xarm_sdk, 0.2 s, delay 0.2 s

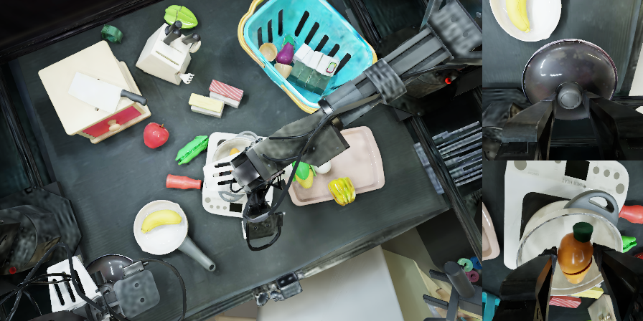R -58 3 96, 5 14 -99, 23 96 14, 36. L -160 293 167, 0 0 -100, -100 -1 0, 26. Camera -105 26 714, 11 -6 -99, -40 -92 1
right.set_servo_cartesian([-57.7, 3.1, 95.9, 171.7, 0.7, 166.2])
right.set_gripper_position(500)
left.set_servo_cartesian([-159.6, 292.9, 167.4, -179.7, -0.1, -89.7])
left.set_gripper_position(356)

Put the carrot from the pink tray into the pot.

right.set_servo_cartesian([-55.2, 8.9, 86.1, 170.5, 0.0, 165.3])
right.set_gripper_position(0)
left.set_servo_cartesian([-159.5, 293.0, 167.3, -179.7, 0.0, -89.7])
left.set_gripper_position(0)
